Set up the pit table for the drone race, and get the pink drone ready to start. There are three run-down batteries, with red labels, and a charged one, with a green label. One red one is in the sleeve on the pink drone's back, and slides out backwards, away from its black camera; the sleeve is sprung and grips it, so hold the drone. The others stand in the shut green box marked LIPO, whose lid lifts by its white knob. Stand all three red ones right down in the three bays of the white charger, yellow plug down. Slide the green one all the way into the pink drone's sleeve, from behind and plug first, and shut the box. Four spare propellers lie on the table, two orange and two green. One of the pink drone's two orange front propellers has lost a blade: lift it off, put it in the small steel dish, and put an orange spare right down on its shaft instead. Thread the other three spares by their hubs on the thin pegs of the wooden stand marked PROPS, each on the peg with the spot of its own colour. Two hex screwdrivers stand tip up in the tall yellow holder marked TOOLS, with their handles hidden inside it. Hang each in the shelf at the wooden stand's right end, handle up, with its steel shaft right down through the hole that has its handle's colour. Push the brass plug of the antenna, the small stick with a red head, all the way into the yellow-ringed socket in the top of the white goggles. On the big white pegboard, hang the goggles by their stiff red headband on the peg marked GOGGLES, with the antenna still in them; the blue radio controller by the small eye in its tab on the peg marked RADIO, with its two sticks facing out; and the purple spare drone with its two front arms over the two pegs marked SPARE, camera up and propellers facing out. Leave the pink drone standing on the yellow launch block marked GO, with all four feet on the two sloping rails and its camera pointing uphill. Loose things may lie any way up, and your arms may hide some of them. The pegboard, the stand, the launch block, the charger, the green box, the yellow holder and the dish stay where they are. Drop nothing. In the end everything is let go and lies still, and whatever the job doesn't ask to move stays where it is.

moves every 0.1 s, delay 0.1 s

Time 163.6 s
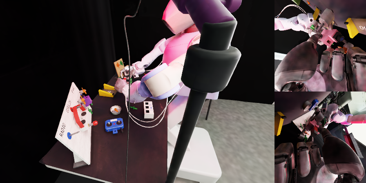C534 R475614468482537409598514486030e563571551 L473616456505545589402486513028e522558353

R500500500500500500495
hold
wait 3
R499500500500500500487
R499500500500500500487
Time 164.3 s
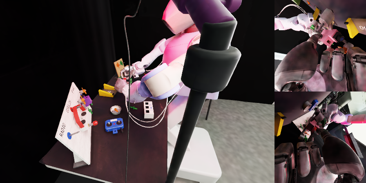C534 R475614468482537409598514487018e563572551 L473616456505545589402486513028e522558353

hold
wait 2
R501499504500500500506
R502498508
R501498510
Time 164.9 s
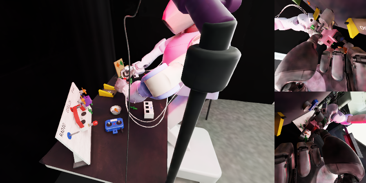C534 R475613470482537409598514487017e564571552 L474616456505545589402486513028e522558353

R501498510
R501499507
R501499506
R501498506
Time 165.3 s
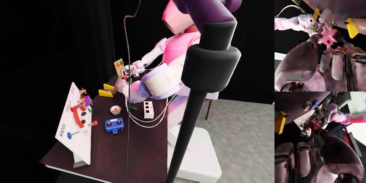C534 R476613473482537409598514486017e565570553 L473616456505545589402486513028e522558353

R501498507
R501499506
R501499505e506504501
R501499505e507504501
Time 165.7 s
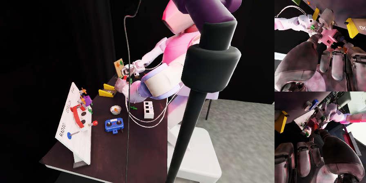C534 R476612476482537409598514487017e567570554 L473616456505545589402486513028e522558353

R501500505
R501499504
R501499504
R501499504
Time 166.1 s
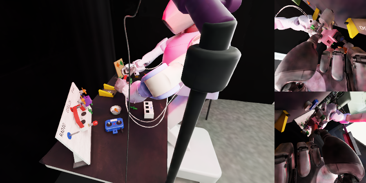C534 R476612478482537409598514486017e568570555 L473616456505545589402486513028e522558353

R501500502
R501499502
R501499503
R501499504
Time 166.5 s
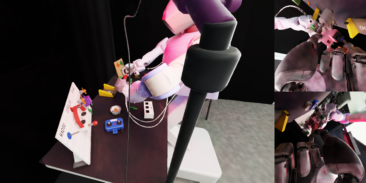C534 R477612479482537409598514486017e569570555 L473616456505545589402486513028e522558353

R501499504e505504500
R501499504e505505500
R501500503
R501500503
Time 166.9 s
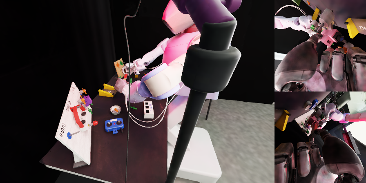C534 R477611481482537409598514486017e570571555 L473616456505545589402486513028e522558353

R501500502
hold
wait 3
R503498501 L504503498499502500500
R506496501 L509507497497504500500
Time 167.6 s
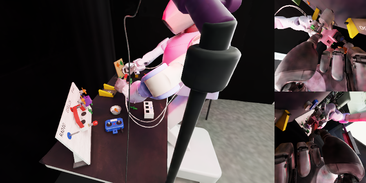C534 R478610481482537409598514487017e572570556 L475617455507546589402486515027e522557352

R507496501 L511508497496505499500
R506497502 L510508497497505499500
R506497502 L510508496497505499500
R506496501 L511508496497505499500
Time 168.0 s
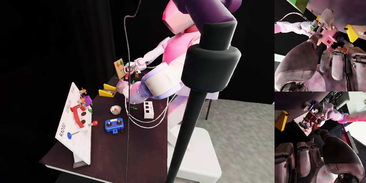C534 R481609481483537409598514487017e574569558 L479621454514550585403489523027e522557351

R504498501 L507505498498504500500e504503496
R504498501 L507505498498504500500e504504496
R506496501 L509508496497504499500
R507496502 L510508496496505499500
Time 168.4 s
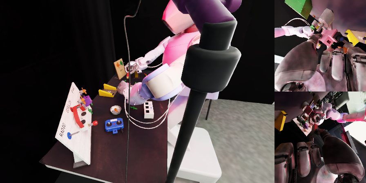C534 R483607482483537409598514487017e576568559 L482623453519553583405490528027e523557351

R507497502e509501502 L511508497496505499500
R506497502e509501502 L511508497497505500500
R507497501 L511508496497505499500
R504498501 L506505497498503499500
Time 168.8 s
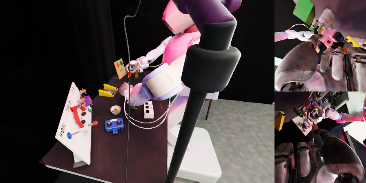C534 R486606482483537409598514487017e579567560 L487627451526557578407493536027e523557350

R504498501 L506505498498503500500
R506496501 L509507498497504500500
R506496502 L509508498497504499500e503504498
R505497502 L508507498497504499500e503505498
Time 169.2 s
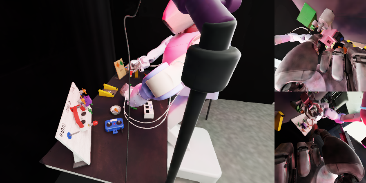C534 R489605482483537409598514487017e581565561 L490629450530559575409495541027e523557350

R504498501 L507507497498503499500
R504498501 L506506498498503500500
R503498501 L506506498498503500500
R503498501 L505505498498503500500
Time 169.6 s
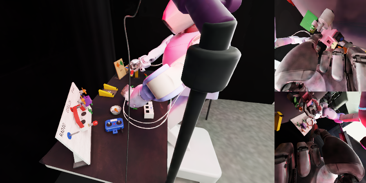C534 R491604483483537409598514487017e582564562 L493632449534562571411497545027e524558350

R503498501 L505504499
R502498501 L503504500
R502499501 L501505500
R502499501 L501505500500501499500
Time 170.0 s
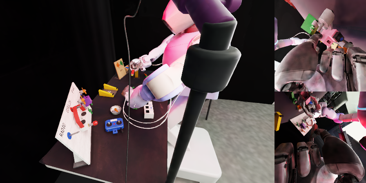C534 R492603483483537409598514487017e584563563 L494634449535562570411498546027e523558350

R502499501 L501504500
R501499501 L501503500
R501499501 L501503500e504506498
R502498500e505503500 L501504500e504507498
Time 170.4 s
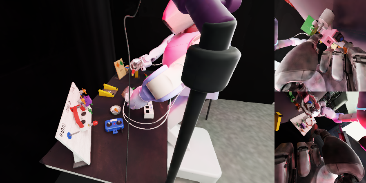C534 R493602483482537409598514487017e585563563 L494636449536562570412498547027e524560351

R502499500e505503500 L501505499499500500500
R502500501 L501504500
R502499501 L501504500
L500503500
